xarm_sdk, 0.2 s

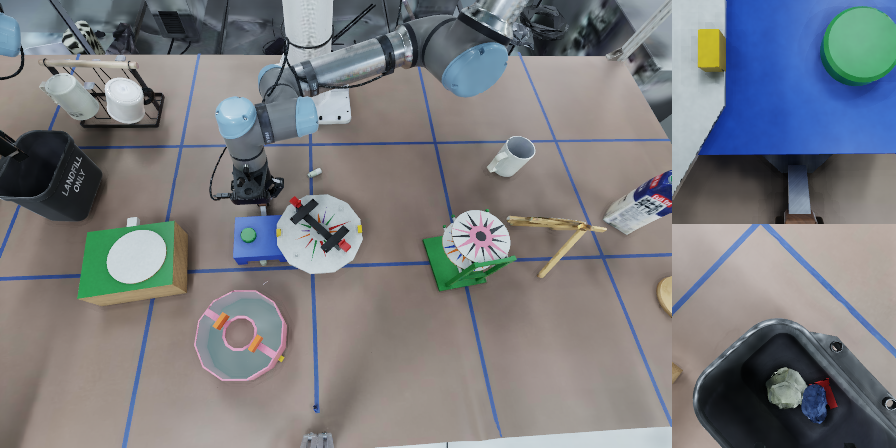R 368 -652 216, 0 0 -100, -72 -70 0, 55. L 416 -140 32, 6 1 -100, 2 -100 -1, 21. Camera 852 -1 823, -41 6 -91, 6 100 4
right.set_servo_cartesian([368.2, -652.3, 215.9, -180.0, 0.0, -45.9])
right.set_gripper_position(537)
left.set_servo_cartesian([416.0, -140.4, 32.4, -179.4, -3.4, 0.9])
left.set_gripper_position(205)

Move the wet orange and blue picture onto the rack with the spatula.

right.set_servo_cartesian([368.3, -652.1, 216.1, -180.0, -0.1, -45.9])
right.set_gripper_position(542)
left.set_servo_cartesian([436.6, -139.8, 32.1, -179.5, -3.6, 1.0])
left.set_gripper_position(1)
